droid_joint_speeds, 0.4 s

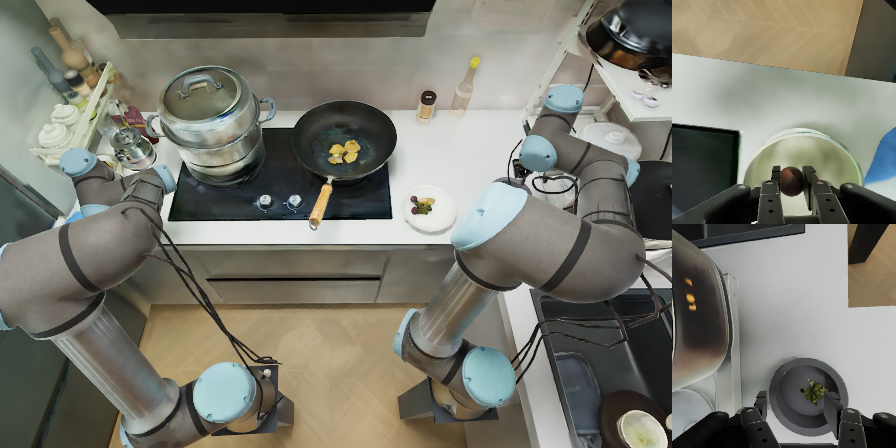R joints 54 -78 101 -120 -101 -32, 521 -553 191, 0 -22 -98, 8 97 -22, 55. L joints 113 -61 98 -138 -95 18, 573 641 65, 21 0 -98, -8 100 -2, 23. Camera -97 48 1067, 50 -2 -87, -5 -100 0

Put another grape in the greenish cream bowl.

[0.00, 0.00, 0.00, 0.00, 0.00, 0.00, 0.36, 0.00, 0.04, 0.01, -0.05, 0.00, -0.02, 0.61]
